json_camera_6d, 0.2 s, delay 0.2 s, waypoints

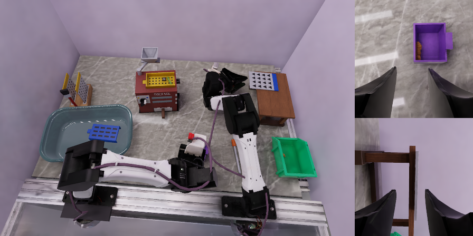R 314 -180 969, 85 -44 27, 0 -52 -85, 39. L 55 148 786, 20 -44 88, 97 22 -11, 40. Camera 849, 1 -50 -87
{"right": {"position": [0.314, -0.180, 0.969], "rotation": [-0.520, -0.729, 0.445, 0.000, -0.521, -0.854], "gripper": 0.039}, "left": {"position": [0.055, 0.148, 0.786], "rotation": [0.143, -0.872, -0.468, 0.969, 0.218, -0.112], "gripper": 0.040}}

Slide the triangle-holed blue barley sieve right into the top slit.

{"right": {"position": [0.331, -0.186, 0.963], "rotation": [-0.524, -0.738, 0.425, 0.003, -0.501, -0.866], "gripper": 0.040}, "left": {"position": [0.055, 0.148, 0.786], "rotation": [0.137, -0.874, -0.467, 0.969, 0.216, -0.119], "gripper": 0.040}}
